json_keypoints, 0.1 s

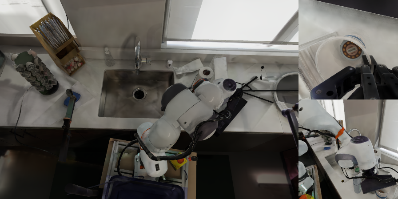R 432 -365 144, 24 -13 -96, -89 37 -27, 8. Camera -188 -7 1278, 43 6 -90, 18 -98 2
{"arm": {"points": [403.0, -350.0, 259.1, 444.6, -370.1, 147.5, 420.2, -359.9, 140.0]}}

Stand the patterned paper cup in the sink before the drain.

{"arm": {"points": [399.7, -346.0, 261.3, 441.2, -363.1, 149.1, 415.9, -352.3, 141.7]}}
